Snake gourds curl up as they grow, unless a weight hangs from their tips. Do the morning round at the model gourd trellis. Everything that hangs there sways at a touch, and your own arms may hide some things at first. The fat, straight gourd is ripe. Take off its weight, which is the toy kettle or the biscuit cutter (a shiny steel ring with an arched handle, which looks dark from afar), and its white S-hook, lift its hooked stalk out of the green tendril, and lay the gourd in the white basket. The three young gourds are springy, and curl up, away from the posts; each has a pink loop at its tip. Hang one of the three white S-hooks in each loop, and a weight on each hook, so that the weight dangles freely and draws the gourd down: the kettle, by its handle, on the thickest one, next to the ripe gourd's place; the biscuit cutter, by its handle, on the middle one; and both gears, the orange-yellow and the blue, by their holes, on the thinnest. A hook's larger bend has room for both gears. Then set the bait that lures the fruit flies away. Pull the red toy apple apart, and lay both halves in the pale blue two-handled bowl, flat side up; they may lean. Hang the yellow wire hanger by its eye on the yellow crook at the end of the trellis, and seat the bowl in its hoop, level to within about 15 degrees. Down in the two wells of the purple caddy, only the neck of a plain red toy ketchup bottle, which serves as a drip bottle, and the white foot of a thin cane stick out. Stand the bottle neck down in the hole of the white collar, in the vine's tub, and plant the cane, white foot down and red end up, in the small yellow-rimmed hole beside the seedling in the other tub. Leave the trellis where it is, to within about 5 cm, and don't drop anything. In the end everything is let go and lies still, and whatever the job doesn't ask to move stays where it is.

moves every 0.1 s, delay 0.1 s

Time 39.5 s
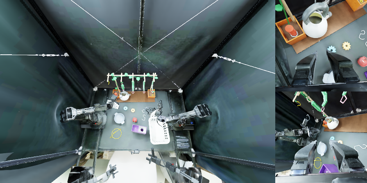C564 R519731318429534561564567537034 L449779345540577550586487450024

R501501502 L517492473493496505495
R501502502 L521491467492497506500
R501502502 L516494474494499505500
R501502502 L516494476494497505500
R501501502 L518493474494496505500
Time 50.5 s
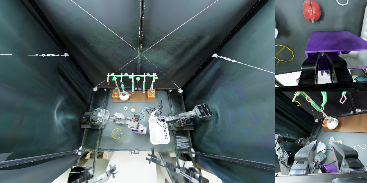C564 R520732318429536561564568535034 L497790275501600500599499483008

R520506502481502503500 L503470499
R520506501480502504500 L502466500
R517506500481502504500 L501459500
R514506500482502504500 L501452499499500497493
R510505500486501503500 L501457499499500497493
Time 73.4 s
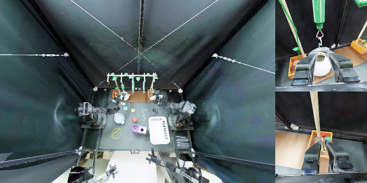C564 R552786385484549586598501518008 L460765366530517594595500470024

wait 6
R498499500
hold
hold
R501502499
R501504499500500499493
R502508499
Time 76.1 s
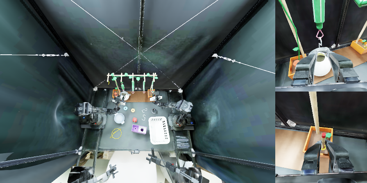C564 R553793385484548586598501518008 L460765366530517594595500470024

R499504501
R499503501
R499503500
R499503500
R499503500
R499502501
R499502501
R499503500
R499502500
R499502500
R499502500
R499502501
R499502500
R499502500
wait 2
R499501501499500500515 L502499503500493499500
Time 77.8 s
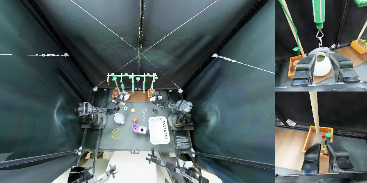C564 R553794385484548586598500518008 L460765366530517594595500470024

R499501501499500500515 L506498506500487499500
R501496491500500500512 L508499506500483499500
R503490482 L508500505499482499500
R503490484 L506499502500488499500
R504490484 L504500503500491500500
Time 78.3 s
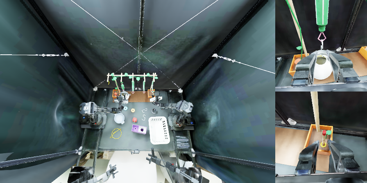C564 R552792381484549586598501518023 L461764370508517598600499493024

R506491484 L503500504500493500500
R505491485 L503501505499493500500
R504494490 L502500508500496499500
R504497496 L500500511
R504499499 L499500510
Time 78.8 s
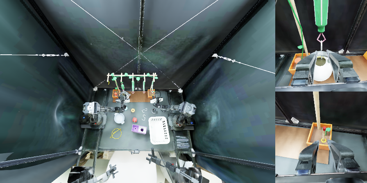C564 R553789376484548586598501518023 L462765372500517598600499500024

R503499500 L501500508
R503499500 L502500508
R502499500 L502500508
R502499500 L502499507
R502499500 L501500504
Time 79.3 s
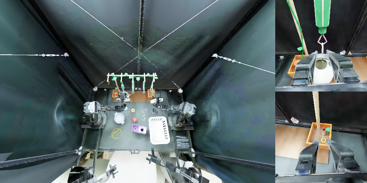C564 R554789376484548586598501518023 L462766376500517598600500500024

R502498501 L501501501500500500500
R502498501
R502498501
R502498501 L502500499
R502498501
hold
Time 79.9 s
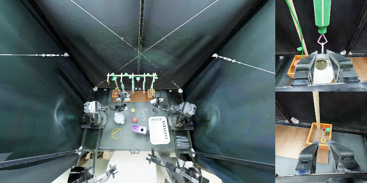C564 R554789376484548586598500518023 L462766376500517598600500500024

hold
R502501501
hold
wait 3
L500499500500500499475
L500499500500500499475
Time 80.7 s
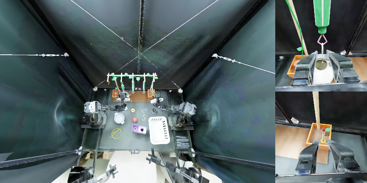C564 R554789376484548586598500518023 L462766377500517598600500500018

L500500500500500500489
hold
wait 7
L501494499500500499498
L502488498
L501484497
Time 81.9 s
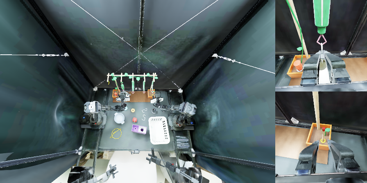C564 R554789376484548586598500518023 L462766377499518598600500501003

L502481494
L501482491
L501483490
L500489488
L498492486500501500498
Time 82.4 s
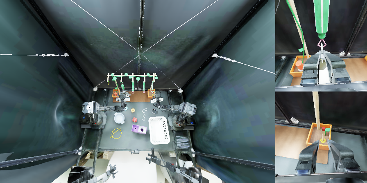C564 R554789376484548586598500518023 L462761373499518598600500501003

L498495482
L498495480
L498497482
L498497485
L497498488
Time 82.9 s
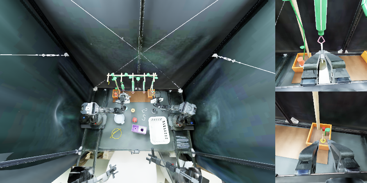C564 R554789376484548586598500518023 L463760366499518598600500501003

L497497489
L497498490
L498497491
L498497491
L498498494
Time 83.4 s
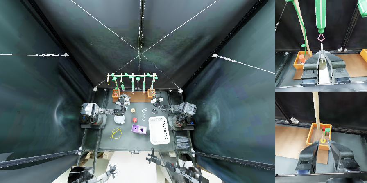C564 R554789376484548586598500518023 L462760362499518598600500501003

L499497497
L499497499
L499497499
L498497499
L498497499
L499497499
L499498499
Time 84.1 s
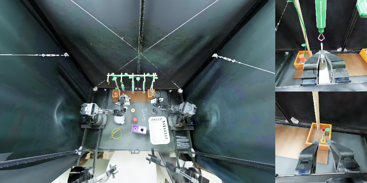C564 R554789376484548586598500518023 L462759362499518598600500501003

L499498499
hold
hold
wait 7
R494489490503497502513 L507495495
R488479480506495503513 L515489491501500499498
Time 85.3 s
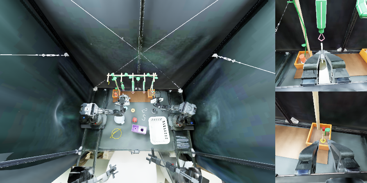C564 R554789376484548586598500518028 L462759361499518598600500501003

R483470474509492504507 L522485486
R487478481507494503500 L516491490
R488478482507495504514 L516492491
R486475480508494504514 L519490491
R481469475510492505507 L523488489
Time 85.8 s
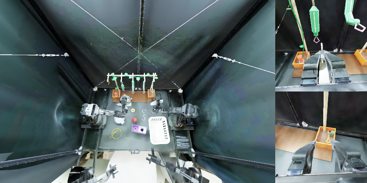C564 R548778367474537589596502527048 L469753357500517599600499500003

R480468474510492505507 L524487490501499499498
R480467475510493505507 L523487492
R480467476510493505500 L523486493
R484474482508495504500 L518490494
R483472481508494505500 L519489495
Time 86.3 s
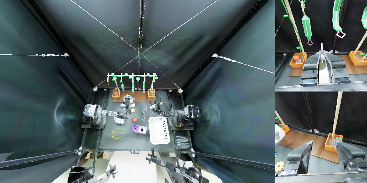C564 R541767358464523590593503537055 L477747353499516599600499501003

R482468479509493505500 L521487495
R480466475510492505500 L522485495
R484474482508494504500 L516490496
R486477484507495504500 L515491496
R487478486506496504500 L515491497
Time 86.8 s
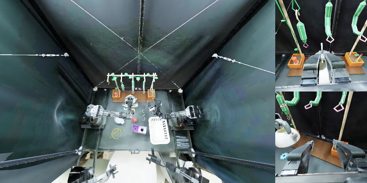C564 R535758350455511589589502545055 L484742351499515599600499501003

R487478486506496503500 L514491497
R488480487505496503500 L512493497
R490482489504497503500 L511494498
R491485491503497503500 L510495498
R491486491503497503500 L509496498
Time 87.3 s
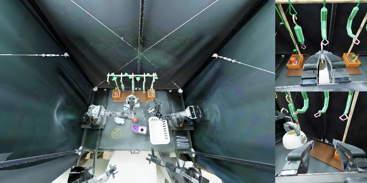C564 R532752345451504587587501549055 L488738350499516599600499501003

R492487492503498502500 L508496499
R492487492503498502500 L508496499
R495492495 L506500500
R497496498501499500500 L504503500501500500498
R497497499 L503503500
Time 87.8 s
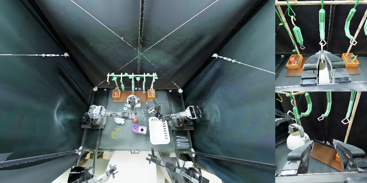C564 R531749343449500586586501551055 L489737350499516599600499502003

R497497498 L503502500
R497497498 L503501500
R497496499 L503500500
R497497499 L503500500
R498497499 L502500500
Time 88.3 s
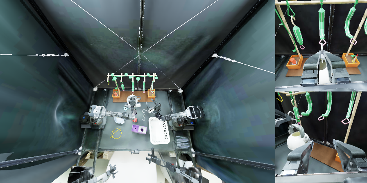C564 R531749343449500586586500551055 L490738350498515599600500502003

R497496499
R497496498
R497496499
R497496499
R497496499 L502499500
R497497498
R497497499
R498497499
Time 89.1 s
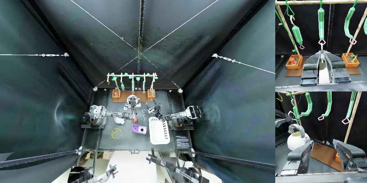C564 R531749343449501586586500551055 L490738350499515599600500501003

R497496498
R498497499
R497497499
R497497499
R497497498
R497497498
R497497499
R498497499
R497497499
R497497498
R497496498
R498497499 L500499506500499500498
R497497499 L502499511500497500498
R497497499 L501499515500496501498
R497497499 L499500518500496502498
R497497499 L497500517499497502498
R497497499 L497501516500498502498
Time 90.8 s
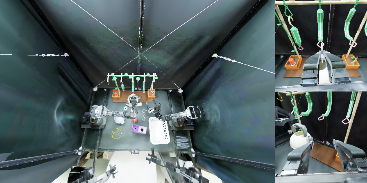C564 R531749343449501586586500551055 L492738353496515599600499504003

R498497499 L496502514
R499498499 L496503513
L496503513
L495504513
L495503510
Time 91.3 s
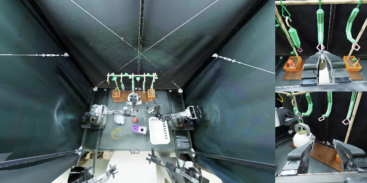C564 R530749343449500586586500551055 L492738357496515599600500504003

L495502507
R499498499 L496501504
L496502504
L496506504
L497509503499499502498
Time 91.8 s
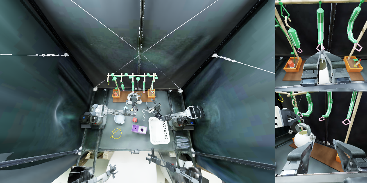C564 R530749343449500586586500551055 L491739358495515599600501505003

L499511501
L499513500
L499513500
L499513501
L500513500
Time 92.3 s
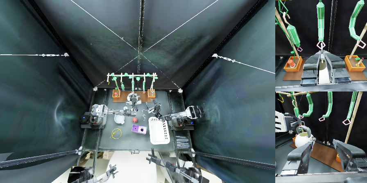C564 R530749343449500586586501551055 L491742359495515599600502505003

L499514501
L499518499
L499520498
L499522501
L499522504
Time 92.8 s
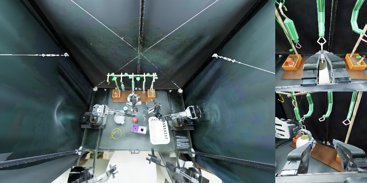C564 R530748343449500586586501551055 L491748359495515599600501505003

L498521510
L497520515
L497517518
L498515519
L498513519
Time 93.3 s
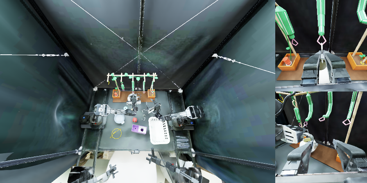C564 R530748343449500586586501551055 L490756364495515599600502505003

L498512517
L498509514
L498507511
L499506509
L499507509
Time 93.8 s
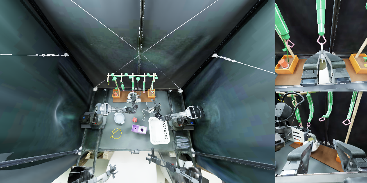C564 R530748343449500586586501551055 L490759370495515599600502505003

L498505509
L498505509
L498504506
L499502503501499499498
L500501500
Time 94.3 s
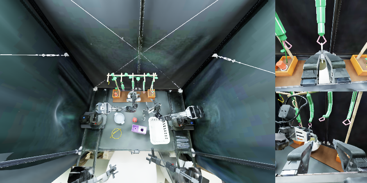C564 R530748343449500586586501551055 L490760373495515599600502505003

hold
hold
hold
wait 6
L501499500499500500514
L500500500499500500509
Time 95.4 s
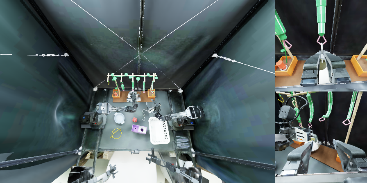C564 R530748343449500586586501551055 L490760373494515599600501506004

L500500500500500500505
hold
hold
hold
L500499488
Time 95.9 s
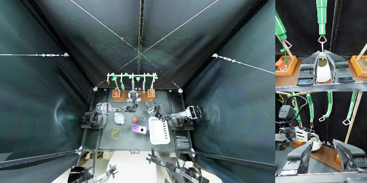C564 R530748343449500586586501551055 L490760373494515599600501506012

L501495477
R486498505 L500497472499502500500
R473494511500502501500 L497498474498503500500
R464495515 L492498479497502500500
R473497512 L492498487
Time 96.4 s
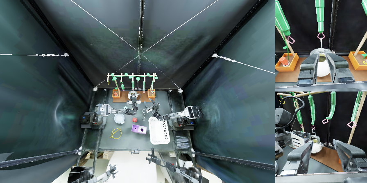C564 R522746345450500586586502550055 L490760365496516599600502504012

R472497512500502500500 L483502489496503500500
R467496513500503500500 L473506489494505500500
R463495516500503500500 L467508488492507500500
R475497511 L477506490494505500500
R475497511500502500500 L474509491493506501505
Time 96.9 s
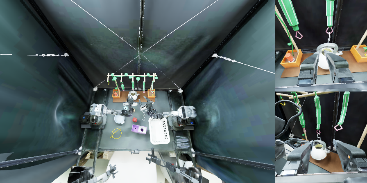C564 R509744350452499588588502548055 L481763361501523597600503498012

R469495513 L468513490492508501505
R464494516500503500500 L462515489490509501500
R476496513 L473511492493506501500
R475496512 L473512492493506501500
R470494514499502500500 L467515491491507502500
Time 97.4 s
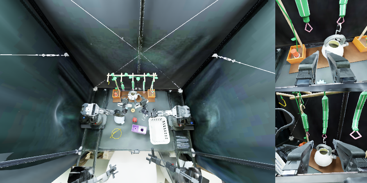C564 R498743354454499589589501546055 L470767358510532594599504488016

R465492516500503501500 L461517490490508502500
R476494512 L472514493493505502500
R475493512 L471515493493506503500
R470492514499502501500 L466517492491507503500
R466491516499503501500 L462518491490508503500
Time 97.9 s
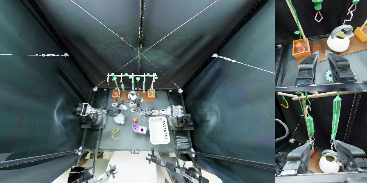C564 R483741359456499590590501544055 L456772353521544587597502476016

R476492512 L470515494493505503500
R480492511 L473515495494504503500
R481491510500502501500 L475515495494504503500
R482492511 L475515496494504503500
R484491509 L478513497495503503500
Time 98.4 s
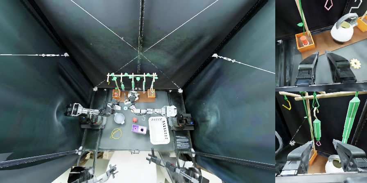C564 R473739363459499591591501541055 L446775351527551581595500469016

R487491508 L481512497496503503500
R490492507 L484512497496502504500
R493492507500501502500 L486511498496501504500
R494492507 L488510498497501503500
R494493506 L488511499497501503500
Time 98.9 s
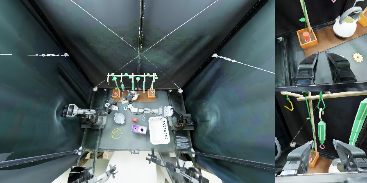C564 R467738365459499591591501541055 L440777349530556577594499465016

R497491503 L493507499498501502500
R500489501 L496503500499501501500
R502490502 L497504500
R502491502 L497506500
R502490501 L496508500499499503500
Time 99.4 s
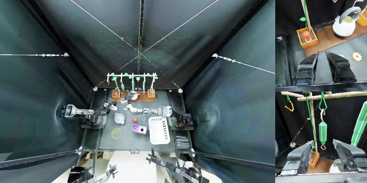C564 R466738365460499592592501540055 L440776349532556577593497463016

R501490501 L496508500499499503500
R502489502 L497507500
R502489502 L497508500499500503500
R502491502 L497507500
R502491502 L497507500
R502491502 L497507500499500503500
R502490502 L497507500499500503500
R501491501 L496507500499500503500
R502491502 L497507500499500503500
R502491502 L496507501499499503500
R502491502 L496507501500499503500
R501492501 L496508500499500503500
R501491501 L497507500499500503500
R501492501 L497508500499500503500
R502492501 L497508500500499503500
R502492501 L497507500500500503500
R502492502 L497507500499500503500
R502492502 L497508500499500503500
R502492501 L497508500499500503500
R502492502 L497507500499500503500
R502492502 L497507500499500503500
R502492502 L497507500499500503500
R498494512 L497507500499500503500
R494497521 L497507500500500503500
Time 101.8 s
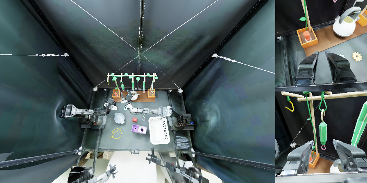C564 R466737365460499591591501540055 L440777349532556576593497463016

R492502528 L497507500
R492505528 L497507500499500503500
R494503518 L497508500499500503500
R495500514 L497508500499500503500
R494500512 L496507500499499503500
